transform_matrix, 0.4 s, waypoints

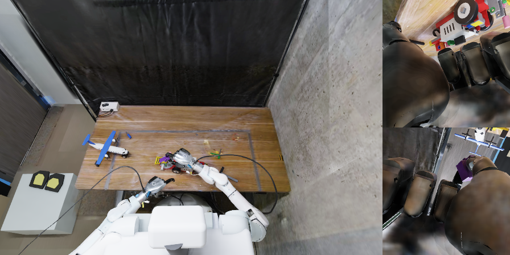R 428 87 225, 33 75 -58, -56 -34 -75, 12, tips -24 -151 235, -24 -170 236, -7 -144 142, 13 -146 138, 32 -150 128. L 276 74 120, 16 -52 -84, 89 -30 36, 74, tips -42 128 234, -43 215 235, -12 152 144, 5 158 133, 24 162 123. Camera -106 -29 1373, 55 -2 -83, -2 -100 2
right matrix: 0.758 -0.565 0.326 0.428 -0.572 -0.338 0.747 0.087 -0.312 -0.753 -0.579 0.225; gripper: 0.012; thumb: -0.024 -0.151 0.235; index: -0.024 -0.170 0.236; middle: -0.007 -0.144 0.142; ring: 0.013 -0.146 0.138; little: 0.032 -0.150 0.128
left matrix: 0.433 0.887 0.163 0.276 0.801 -0.295 -0.520 0.074 -0.413 0.356 -0.838 0.120; gripper: 0.074; thumb: -0.042 0.128 0.234; index: -0.043 0.215 0.235; middle: -0.012 0.152 0.144; ring: 0.005 0.158 0.133; little: 0.024 0.162 0.123

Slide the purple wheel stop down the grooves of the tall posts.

right matrix: 0.837 -0.484 0.257 0.407 -0.521 -0.557 0.647 0.110 -0.170 -0.675 -0.718 0.190; gripper: 0.000
left matrix: 0.433 0.887 0.163 0.276 0.801 -0.296 -0.520 0.074 -0.413 0.356 -0.838 0.120; gripper: 0.076
